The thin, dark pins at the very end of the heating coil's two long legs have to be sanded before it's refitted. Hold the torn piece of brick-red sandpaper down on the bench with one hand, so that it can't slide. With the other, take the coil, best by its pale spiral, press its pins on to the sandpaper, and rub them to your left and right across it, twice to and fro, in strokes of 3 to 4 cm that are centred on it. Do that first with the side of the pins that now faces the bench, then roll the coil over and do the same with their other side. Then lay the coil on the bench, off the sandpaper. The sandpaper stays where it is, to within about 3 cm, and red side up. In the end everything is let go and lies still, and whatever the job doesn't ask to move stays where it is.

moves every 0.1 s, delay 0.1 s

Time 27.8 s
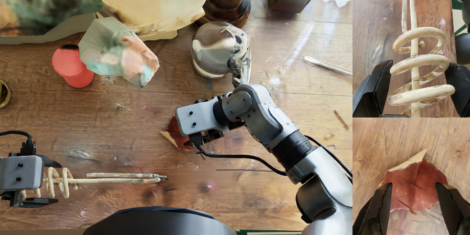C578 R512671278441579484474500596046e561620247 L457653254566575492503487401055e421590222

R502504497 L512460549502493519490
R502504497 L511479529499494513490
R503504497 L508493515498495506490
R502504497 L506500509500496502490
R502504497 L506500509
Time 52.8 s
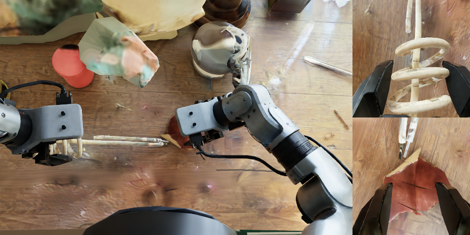C578 R512671278441579484474500596045e561620247 L461647268539592494512489401054e426583233

R502503497
R502504497
R502504498
R502504497
R502504497
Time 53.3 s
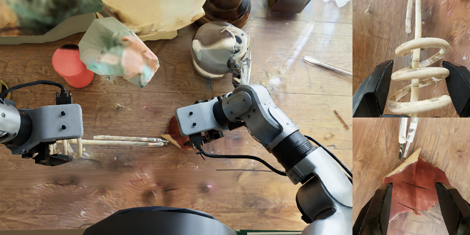C578 R512671278441579484474500596045e561620247 L461647268539592494512489401054e426583233

R502503498
R502503497
R502504497
R502504498
R502504498
R502504497
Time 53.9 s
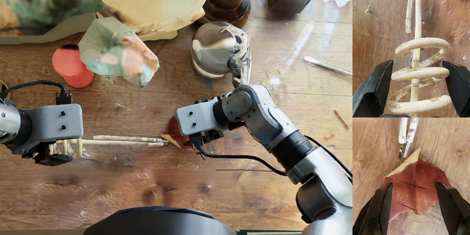C578 R512671278441579484474500596045e561620247 L461647268539592494512489401054e426583233

R502503498
R502503498
R502504497
R502504497
R502503497
R502503498
R502503498
R503504497 L494507491502497494490
R502504497 L488515482505494488490
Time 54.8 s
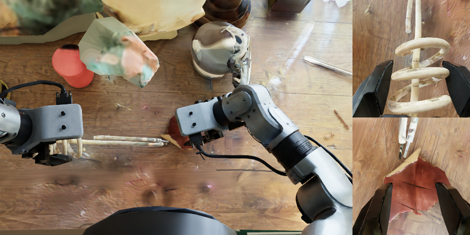C578 R512671278441579484474500597045e561620247 L461648267541591496513489401054e425584230

R502504498 L486524474507491484490
R503504498 L491526473508493484490
R503504498 L497518481506496489490
R502503498 L500515484505496490490
R502503497 L500515484505495491490
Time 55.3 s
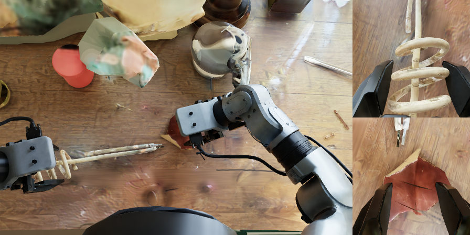C578 R512671278441579484473500596045e561620247 L455657259556582510524496403054e421588220

R502504497 L500517481504493490490
R502503498 L500511486503495493490
R503504498 L501511490502497494490
R503504497 L501511492502498494490
R502504498 L499512492501498494490
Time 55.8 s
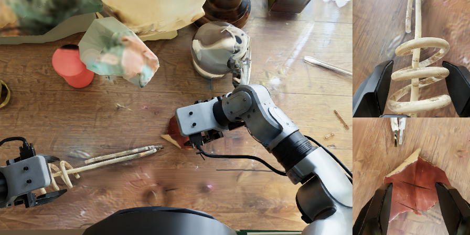C578 R512671278441579484474500596045e561620247 L455663254563576517527499404054e422589223

R502503498 L497508494501496494490
R502504497 L497505498502496495490
R502504497 L497504501503497497490
R502503498 L498505503503498497490e501511504
R502503497 L498506503503498497490
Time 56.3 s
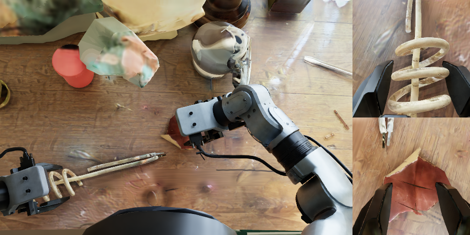C578 R512671278441579484474500596045e561620247 L455667251568571518528497404054e425591234

R502503497 L498504504502498498490
R502504498 L498501505
R502504498 L497500502
R503504497 L498500498
R503504497 L498500498
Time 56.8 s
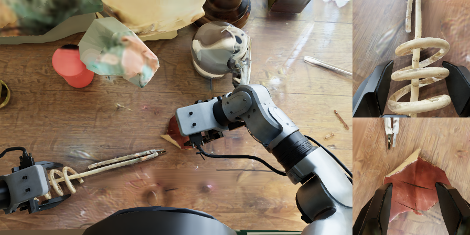C578 R512671278441579484474500596045e561620247 L455668252569570520529499404054e425594235

R502503498 L498500498
R503503498 L498500497
R503504497 L498500497
R502504497 L499500498
R502503498
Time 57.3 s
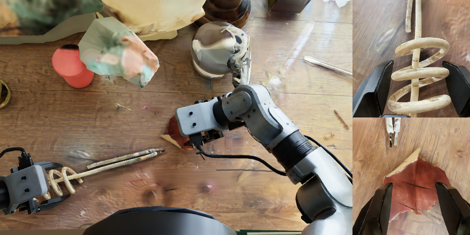C578 R512671278441579484474500596045e561620247 L455668252569570520530498405054e425594235

R503503498
R502504497
R502503497
R503503498
R503504497
R503504497
R503504498
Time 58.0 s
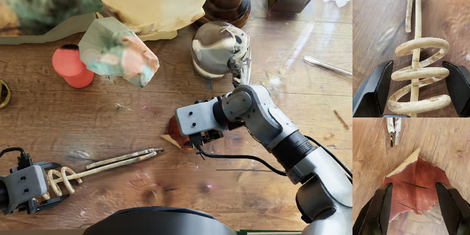C578 R512671278441579484474500596045e561620247 L455668252569570521530499405054e425594234

R503504498
R503504497
R502503497
R502503497
R503504497
R503504498
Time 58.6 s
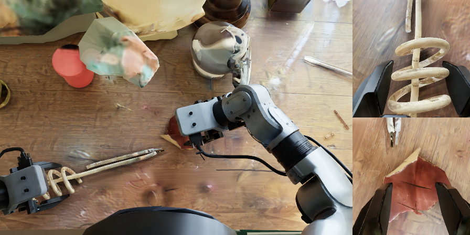C578 R511671278441579484474500597045e561620247 L455668252569570521530499405054e425594234

R502503498
R503504497
R503504497
R502504497
R502503497
R503503498
R503504498
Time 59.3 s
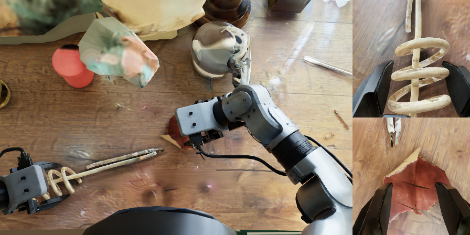C578 R511671278441579484474500597045e561620247 L455668252569570521530499405054e425594234

R503504498
R503504498
R502503497
R503503497
R502503497
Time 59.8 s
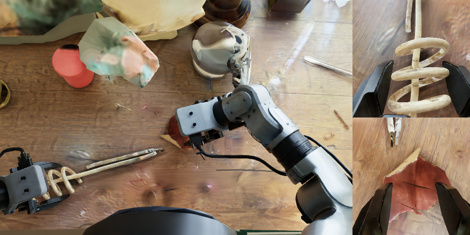C578 R511671278441579484474500596045e561620247 L455668252569570521530499405054e425594234

R503503498
R502504498
R502504497
R503504498
R503503498
R503503498
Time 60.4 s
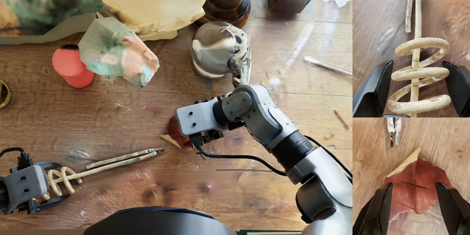C578 R511671278441579484474500596045e561621247 L455668252569570521530499405054e425594234

R502503497
R502503497
R502503498
R503504498
R503503498
R503503497
R502503497
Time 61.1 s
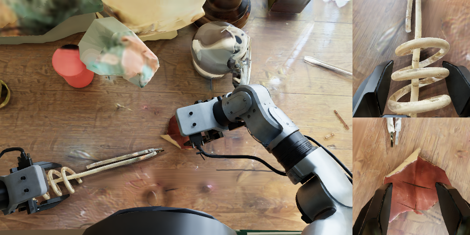C578 R511671278441579484474500596045e561621247 L455668252568570521530499405054e425594234

R503503498
R503504498
R502503498
R502503498
R502503498
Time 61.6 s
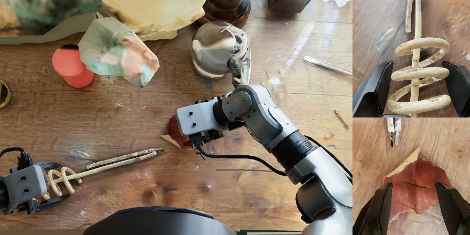C578 R512671278441579484474500596045e561621247 L455668252568570521530499405054e425594234

R502503498
R502503498 L500500500500500500520
R502503498 L500500500500500500520
R502503498 L500500500500500500515
R502503498
R502503498
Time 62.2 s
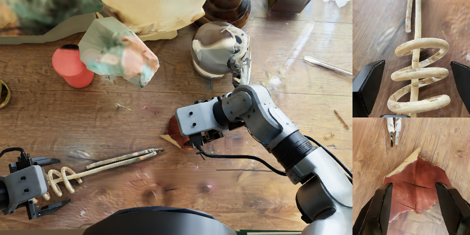C578 R512671278441579484474500596045e561621247 L455668252568570521530499405073e425595234

R502503498
R502503498
R502503498 L498500499501502496500
R502503498 L496500498502504493500
R502503498 L495499501505505490500
R502503498 L495496506507505489500
R502503498 L498495511507504493500
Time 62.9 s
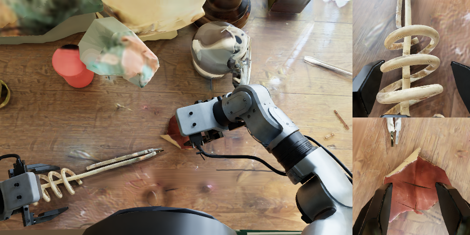C578 R512671278441579484474500596045e561621247 L454670247576563515525492403073e426599234

R502503498 L500493519509502497500
R502503498 L501493517507501499500
R502503498 L499499504
R502503498
R502503498
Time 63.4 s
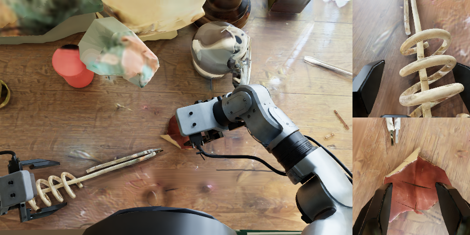C578 R512671278441579484474500596045e561621247 L454668251579559517523498403073e425603231

R502503498
R502503498
R502503498
R502503497
R502503498
R502503498
R502503498
R502503498
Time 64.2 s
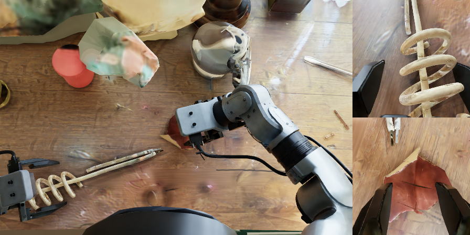C578 R512671278441579484474500596045e561620247 L454668251579559518523499403073e425603230

R502503498
R502503498
R502503498
R502503498 L499500498500498500500
R502503498 L499500495500497500500
R502503498 L499499493500497500500
R502503498 L498499492499497500500
R502503497 L498500494
R502503498 L499500496
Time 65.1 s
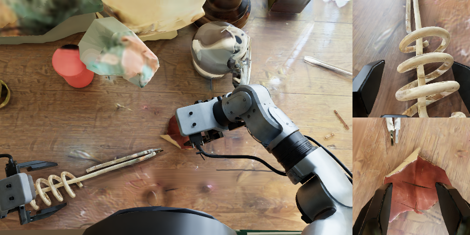C578 R512671278441579484474500596045e561620247 L453668250578559522527499404073e425602230

R502503498 L499500497
R502503498 L499500497
R502503498 L499500498
R502503497 L499500497
R502503498 L499500498
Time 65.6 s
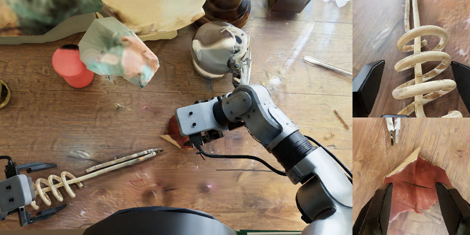C578 R512671278441579484474500597045e561620247 L453668250578559522528499404073e425602229

R502503498
R502503498
R502503498
R502503498
R502503498
R502503498
R502503498 L500500500500500500460
R502503498 L500500500500500500460
R502503498 L500500500500500500460
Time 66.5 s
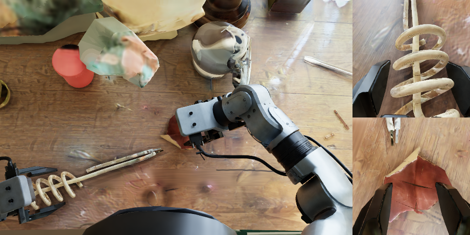C578 R512671278441579484474500596045e561620247 L453668249578559521528499404055e425602229

R502503498 L500500500500500500460
R502503497 L500500500500500500460
R502503498 L500500501500500500460
R502503498
R502503498
R502503498 L500492502499501502490
R502503498 L499483504499502504490
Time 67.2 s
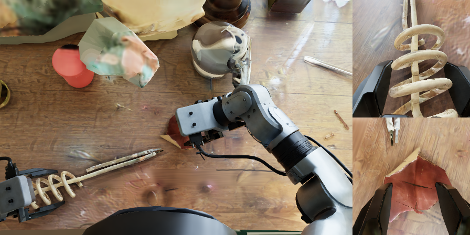C578 R512671278441579484474500597045e561620247 L453667250577560521528498404055e424599228

R502503498 L501475506497504507490
R502503498 L507473506495506507490
R502503498 L511472510494507509490
R502503497 L514472514494507510490
R502503497 L516472518495508512490
